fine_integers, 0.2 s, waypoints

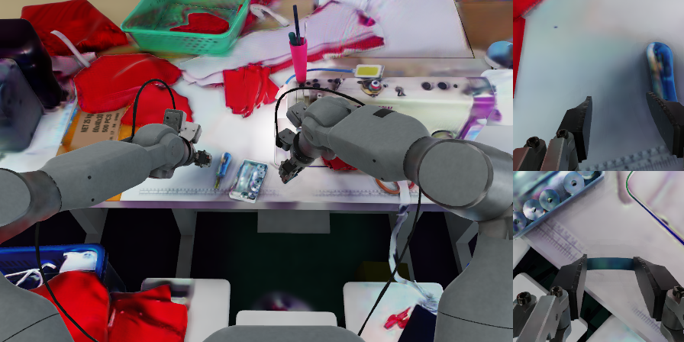R 634 -42 50, 19 17 -97, 65 -76 0, 42. L 677 196 54, 48 -11 -87, -22 -98 1, 46. Camera 14 12 990, 56 3 -83, 2 -100 -2
63424,-4154,5013,-28407,-10476,-3679,4202,67709,19573,5430,29609,-3250,7814,4578

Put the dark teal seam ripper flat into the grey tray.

63525,-1930,4940,-27363,-12605,-3658,3158,67799,19726,5445,29613,-3227,7849,4618
